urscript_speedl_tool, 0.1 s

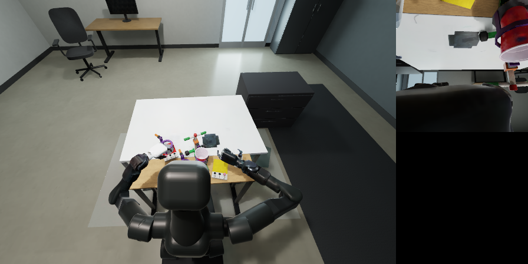R 171 909 568, -15 57 81, -99 -3 -16, 53, tips -55 86 167, -60 155 180, -50 91 113, -69 94 108, -86 95 101. L -203 902 536, 21 95 21, 68 -30 67, 44, tips -5 113 152, -4 179 160, 16 107 102, 27 112 103, 43 113 105. Camera 1141, 0 78 63, 100 0 0

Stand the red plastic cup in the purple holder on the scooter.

speedl(in_tool([0.000, 0.000, 0.000, 0.00, 0.00, 0.00]), a=5) # right
rq_move(78) # right
set_thumb([0.000, 0.000, 0.000]) # right
set_index([0.000, 0.000, 0.000]) # right
set_middle([0.000, 0.000, 0.000]) # right
set_ring([0.000, 0.000, 0.000]) # right
set_little([0.000, 0.000, 0.000]) # right
speedl(in_tool([0.027, -0.025, -0.021, 0.00, 0.00, 0.00]), a=5) # left
rq_move(109) # left
set_thumb([0.000, 0.000, 0.000]) # left
set_index([0.000, 0.000, 0.000]) # left
set_middle([0.000, 0.000, 0.000]) # left
set_ring([0.000, 0.000, 0.000]) # left
set_little([0.000, 0.000, 0.000]) # left
